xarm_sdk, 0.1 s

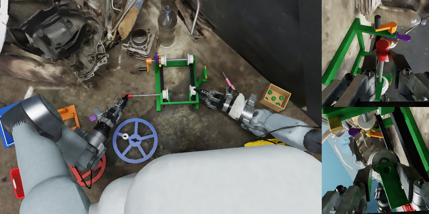R 388 -126 139, 52 85 -13, -26 1 -97, 35. L 389 168 139, 79 -58 -21, 26 0 97, 16. Camera 104 48 1194, 22 -2 -98, -9 -100 0
right.set_servo_cartesian([387.7, -125.8, 139.1, -97.7, 12.7, -33.2])
right.set_gripper_position(295)
left.set_servo_cartesian([389.5, 167.7, 139.1, 102.5, 8.4, 55.7])
left.set_gripper_position(133)

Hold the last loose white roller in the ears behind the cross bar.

right.set_servo_cartesian([381.2, -125.8, 139.2, -97.8, 12.8, -33.1])
right.set_gripper_position(0)
left.set_servo_cartesian([389.5, 167.8, 139.1, 102.5, 8.3, 55.8])
left.set_gripper_position(0)
